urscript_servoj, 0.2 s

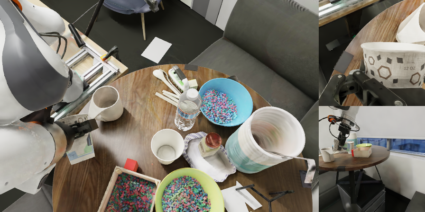R joints 2 -12 -22 -122 7 87 7, 368 -95 115, -33 33 -88, 46 87 16, 77. Camera 660 -93 651, -30 34 -89, 74 67 1
servoj([0.0376, -0.2036, -0.3897, -2.1331, 0.1209, 1.5208, 0.1236])
rq_move(30)

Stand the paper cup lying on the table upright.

servoj([-0.0004, -0.0595, -0.4504, -2.0010, 0.2792, 1.3788, 0.1991])
